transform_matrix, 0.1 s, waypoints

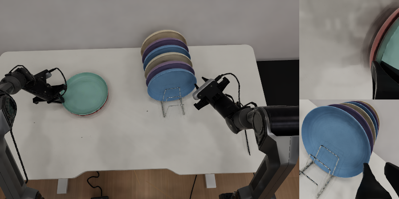R 414 -231 174, 83 34 -45, 53 -75 41, 30. L 425 327 44, 4 -32 -94, 24 -91 33, 3. Camera -9 -33 994, 41 -1 -91, -4 -100 -1
right matrix: 0.200 0.528 0.826 0.414 0.574 -0.746 0.338 -0.231 0.794 0.406 -0.452 0.174; gripper: 0.030
left matrix: 0.969 0.244 0.042 0.425 0.244 -0.914 -0.325 0.327 -0.041 0.325 -0.945 0.044; gripper: 0.003

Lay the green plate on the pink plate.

right matrix: 0.211 0.525 0.825 0.414 0.576 -0.748 0.329 -0.232 0.789 0.406 -0.461 0.174
left matrix: 0.967 0.250 0.048 0.426 0.252 -0.911 -0.326 0.326 -0.037 0.327 -0.944 0.043; gripper: 0.000
